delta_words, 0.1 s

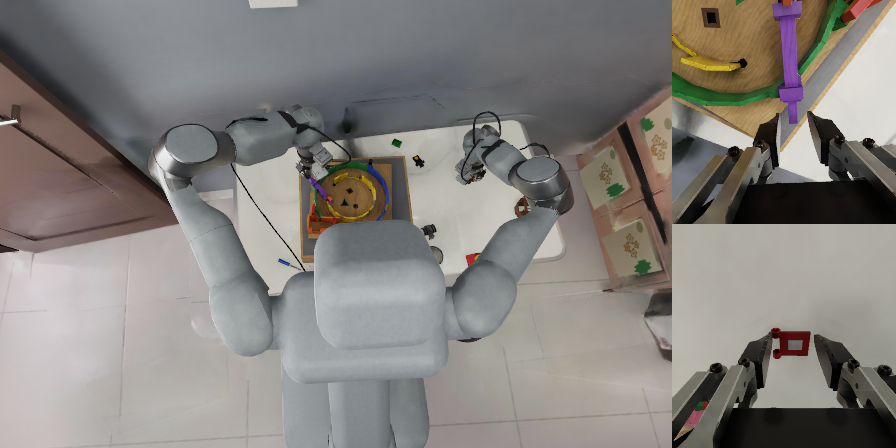R 515 1302 611, 25 96 12, -72 10 69, 43. L -89 1135 540, -4 100 4, -78 0 -63, 26. Camera 1316, 0 95 31, 100 0 0

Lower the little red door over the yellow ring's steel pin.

R right 0 tipaway 0 close 43 L right 0 tipaway 0 open 1
